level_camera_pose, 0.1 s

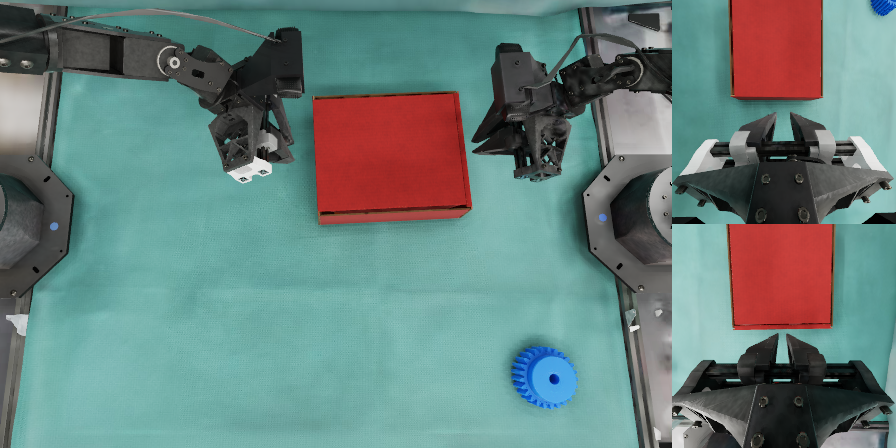R 220 602 249, -48 87 -2, -3 1 100, 11. L -55 591 236, 53 84 -12, 6 -18 -98, 23. Camera 680, 2 98 21, 100 -2 0
R555650312452587498497501600011 L486648309553584488506482402023

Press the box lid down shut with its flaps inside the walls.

R559641313453588498496500600028 L478637309552584489506483402040
